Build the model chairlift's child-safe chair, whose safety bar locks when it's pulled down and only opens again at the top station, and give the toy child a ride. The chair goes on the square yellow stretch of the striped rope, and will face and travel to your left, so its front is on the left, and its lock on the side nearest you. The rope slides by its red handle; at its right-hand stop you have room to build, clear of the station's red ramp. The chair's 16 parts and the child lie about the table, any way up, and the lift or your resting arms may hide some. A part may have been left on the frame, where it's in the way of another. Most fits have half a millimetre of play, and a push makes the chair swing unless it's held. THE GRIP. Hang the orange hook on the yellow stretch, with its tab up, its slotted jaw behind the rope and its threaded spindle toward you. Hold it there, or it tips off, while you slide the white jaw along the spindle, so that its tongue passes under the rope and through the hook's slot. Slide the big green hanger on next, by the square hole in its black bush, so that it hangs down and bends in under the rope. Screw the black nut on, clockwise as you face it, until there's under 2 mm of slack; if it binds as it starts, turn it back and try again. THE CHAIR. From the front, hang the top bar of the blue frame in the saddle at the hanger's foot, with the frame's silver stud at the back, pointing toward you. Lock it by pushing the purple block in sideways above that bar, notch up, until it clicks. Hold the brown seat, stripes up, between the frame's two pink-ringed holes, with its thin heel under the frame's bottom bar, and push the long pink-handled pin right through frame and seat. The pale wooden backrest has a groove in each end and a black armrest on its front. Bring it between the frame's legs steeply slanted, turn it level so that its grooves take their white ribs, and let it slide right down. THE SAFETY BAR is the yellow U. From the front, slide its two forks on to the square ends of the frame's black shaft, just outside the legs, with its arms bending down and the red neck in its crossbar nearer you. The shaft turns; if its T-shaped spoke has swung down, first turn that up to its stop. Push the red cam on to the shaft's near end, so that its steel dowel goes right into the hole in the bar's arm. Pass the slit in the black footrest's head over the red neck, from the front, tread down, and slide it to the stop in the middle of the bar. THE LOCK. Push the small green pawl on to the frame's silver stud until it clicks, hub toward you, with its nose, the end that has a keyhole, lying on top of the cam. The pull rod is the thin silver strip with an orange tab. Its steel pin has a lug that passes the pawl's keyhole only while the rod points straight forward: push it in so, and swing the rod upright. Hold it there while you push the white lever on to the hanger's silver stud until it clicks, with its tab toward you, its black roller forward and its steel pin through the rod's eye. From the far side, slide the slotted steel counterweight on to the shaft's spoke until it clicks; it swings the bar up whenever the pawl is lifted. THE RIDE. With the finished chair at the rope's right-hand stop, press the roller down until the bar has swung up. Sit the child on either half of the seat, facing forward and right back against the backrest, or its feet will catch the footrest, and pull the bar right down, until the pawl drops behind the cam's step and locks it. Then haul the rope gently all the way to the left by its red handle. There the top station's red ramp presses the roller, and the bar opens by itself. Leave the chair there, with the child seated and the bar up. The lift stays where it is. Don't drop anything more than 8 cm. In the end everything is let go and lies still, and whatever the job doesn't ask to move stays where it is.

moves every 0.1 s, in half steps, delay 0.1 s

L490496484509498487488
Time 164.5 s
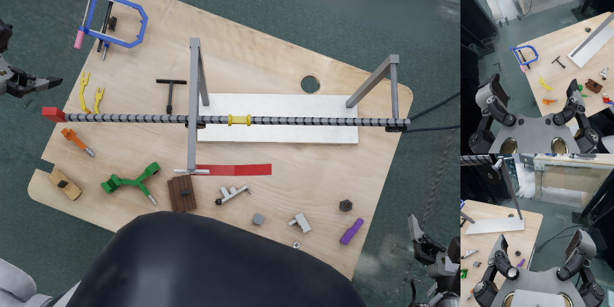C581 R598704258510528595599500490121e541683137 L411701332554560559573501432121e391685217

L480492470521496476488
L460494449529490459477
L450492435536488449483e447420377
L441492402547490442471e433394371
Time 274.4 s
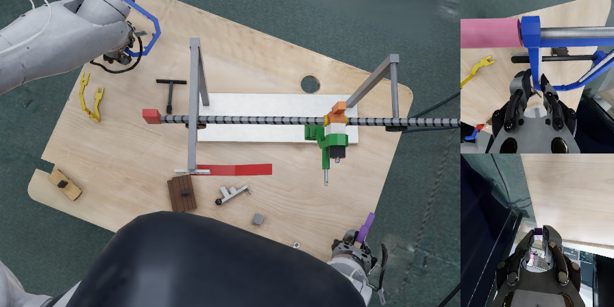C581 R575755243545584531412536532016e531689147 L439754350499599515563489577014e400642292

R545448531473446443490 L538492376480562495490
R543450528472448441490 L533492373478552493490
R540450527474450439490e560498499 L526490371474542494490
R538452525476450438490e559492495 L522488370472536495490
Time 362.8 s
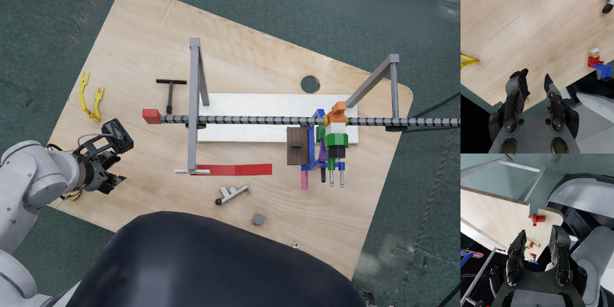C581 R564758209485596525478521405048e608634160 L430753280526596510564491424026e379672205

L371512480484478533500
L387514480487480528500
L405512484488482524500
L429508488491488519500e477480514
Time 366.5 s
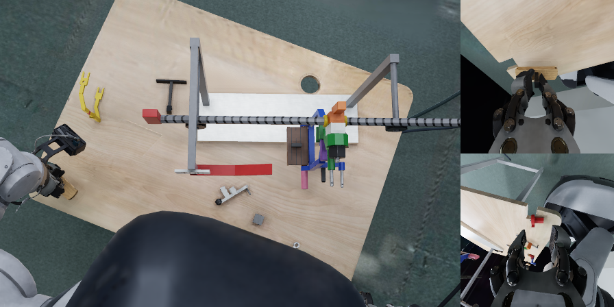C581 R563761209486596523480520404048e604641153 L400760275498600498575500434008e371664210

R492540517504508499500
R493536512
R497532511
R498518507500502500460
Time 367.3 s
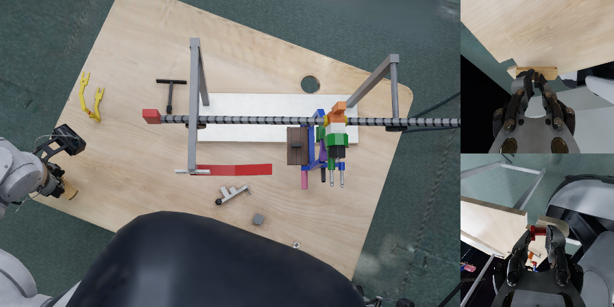C581 R562769212487596525476522405030e595653144 L400760275498600499575500434008e371664210

R501502498500500500472
R501492498
R501482498
R500462500
R499450498
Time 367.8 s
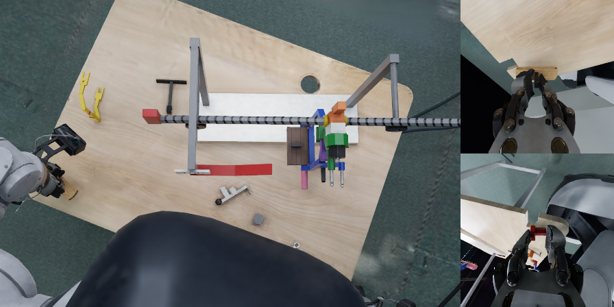C581 R562765212487596525475522406030e597650145 L400760275498600499575500434008e371664210

R501466498
R500490494
hold
hold
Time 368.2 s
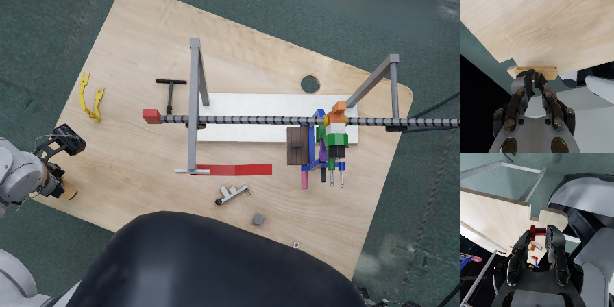C581 R562761212487596525476522405030e600646147 L400760275498600499575500434008e371664210

hold
Re484510479
Re466522457
Re453530448
Re448530450
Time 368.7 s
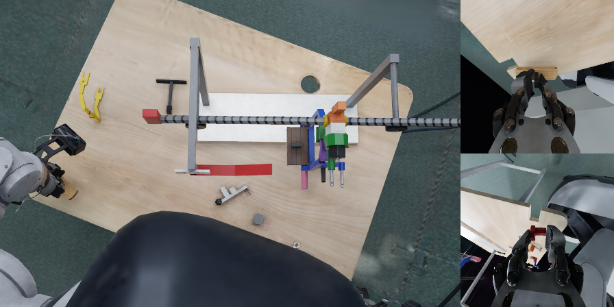C581 R563761212488596525478522405030e595649142 L400760275498600499575500434008e371664210

Re447532454
Re443532457
Re440532462
Re439534464
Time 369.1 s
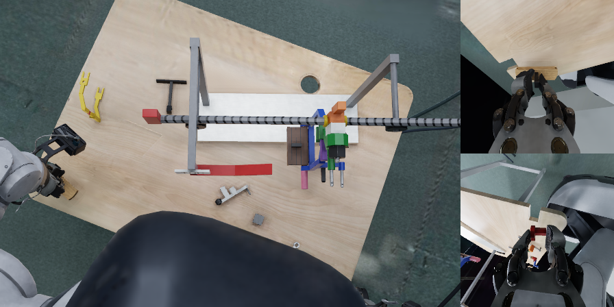C581 R562761212488596525478522405030e585654133 L400760275498600499575500434008e371664210

Re436534469
Re433534474
R499498504e432534478
R500498506
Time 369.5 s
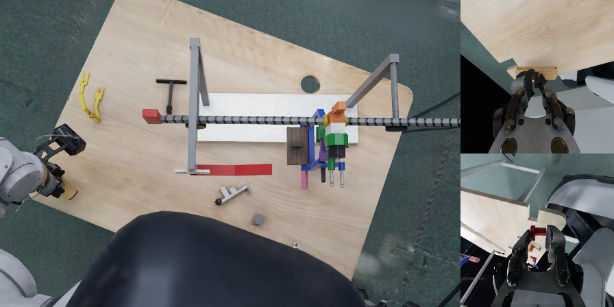C581 R562761211487596524478521405030e574660128 L400760275498600499575500434008e371664210

R500498506
hold
hold
hold
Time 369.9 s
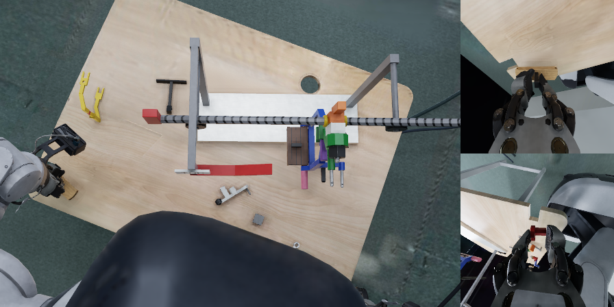C581 R562761212487596525476522405030e571661127 L400760275498600499575500434008e371664210

R497484521512496499490 L520492497496504486493
R492470541526492497490 L540484494493506473493
R488452563542486493490 L561472494490508461493
R483440577552482493490e528464497 L578466492487510452493
R478428590560480493490e525474502 L598460497486506448493
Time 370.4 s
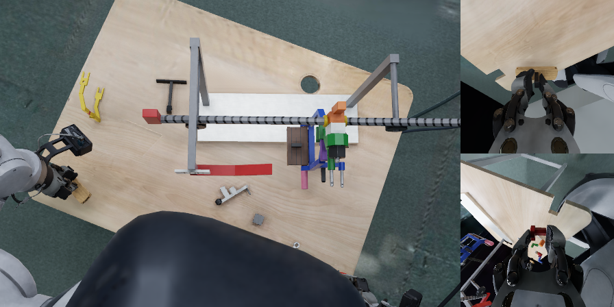C581 R560751226488585551485550414030e573658126 L414755273526596490567474431008e370664212

R477424595562478492490 L608458501483500451493e496506538
R473426596562478492490 L615456499482500453493e498510546
R478428597561480490490 L615458497480500456493
R483438585554484492490 L619458498481498458493
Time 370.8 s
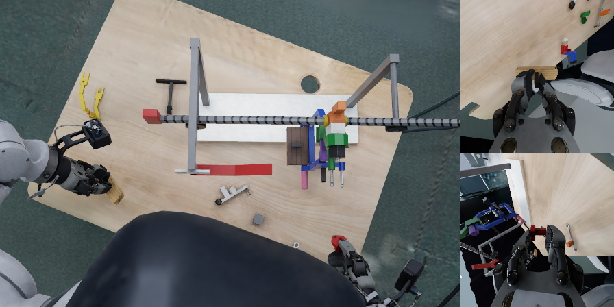C581 R556735246482554582501583445030e575658128 L438746272558579478553443437008e371667219

R486448574546486494490 L622458499481496458493
R491462554536490497490 L624456499481496458493e525532539
R495472543526494497490 L622458499481496459493e529534540
R497488521512498499490 L618460500484498461493
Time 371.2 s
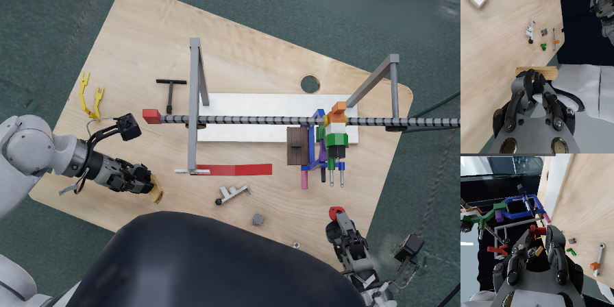C581 R554726258477531592507595469030e575665132 L463737271579554471534422448008e377675225

R498496507 L623460503484496461493
L624462509485494460493
L625464513488492462493
L626468523493490465493e577548519
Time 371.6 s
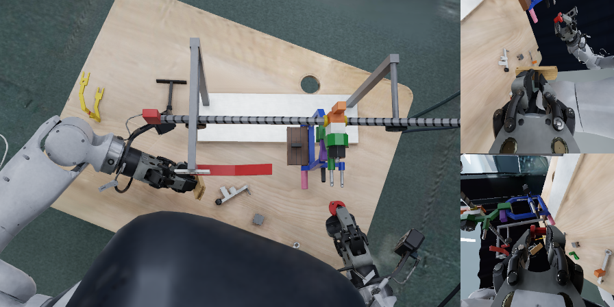C581 R554725259477530593507595471030e575666133 L488729273592527471513410458008e389684229

L625470529497488466493e582542522
L622480540505486472493
L618490550510482477493
L608496565516478481493
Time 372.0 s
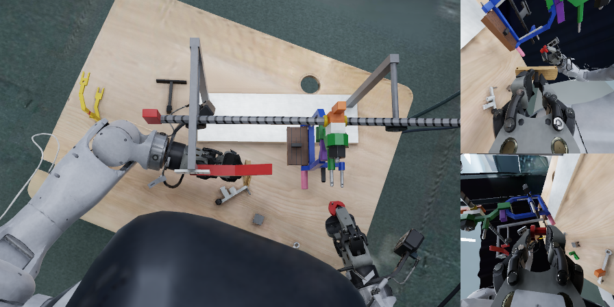C581 R553725259477530593507595471030e575666133 L513725281598508482499411455008e406692232

L601504569519476487493
L586504560516480492493
L575502549513484493493
L557500528507492496493
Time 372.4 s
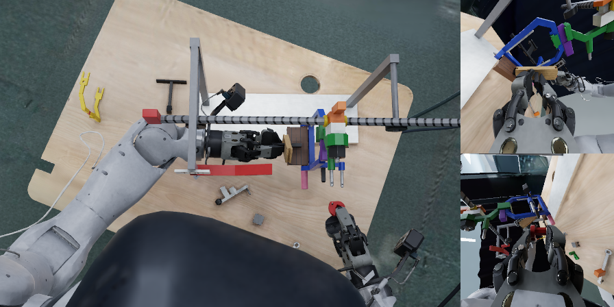C581 R553725259477530593507595471030e575666133 L531726293600502496500417445008e422695235

L546500511
L526500504
L510500499e498498509
Le491500504
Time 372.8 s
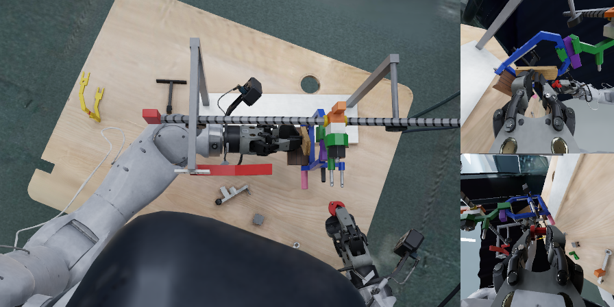C581 R553725259477530593507595471030e575666133 L537725295600501498500417444008e428695238

L498504499
hold
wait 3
L508500498502498501493
L516500498
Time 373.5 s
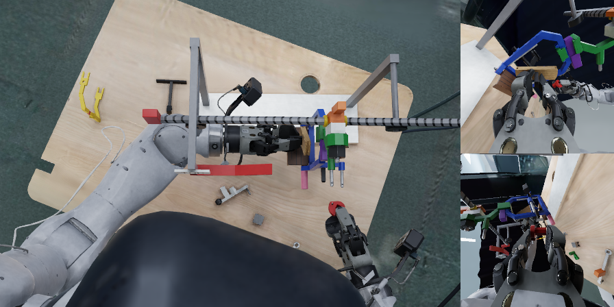C581 R553725259477530593507595471030e575666133 L537726295600502498501417444008e428695238

L520498497502500501493
L518498497503500503493
L515498500
L516496498504500501493e499498511
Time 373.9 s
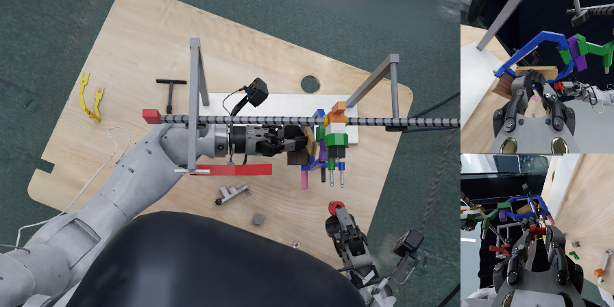C581 R553725259477530593507595471030e575666133 L540726295600504498502418442008e429695239

L516498500e497498513
L514502496503502503493
L508502498
hold
